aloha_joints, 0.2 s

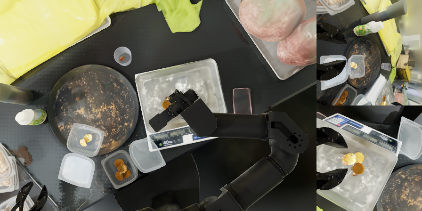R joints -90 -78 91 -141 1 50 85, 337 -281 177, -1 0 -100, 97 23 -1, 54. L joints 36 22 57 -154 17 56 -73, 285 331 217, 62 -53 -57, -65 -76 0, 43. Camera 319 -188 1396, 5 -2 -100, -42 -91 0
[0.624, 0.387, 1.003, -2.682, 0.293, 0.973, -1.267, 0.41, -1.563, -1.355, 1.584, -2.455, 0.016, 0.870, 1.483, 0.51]

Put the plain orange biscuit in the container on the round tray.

[0.624, 0.387, 1.003, -2.682, 0.293, 0.973, -1.267, 0.41, -1.567, -1.361, 1.581, -2.443, 0.015, 0.865, 1.486, 0.51]
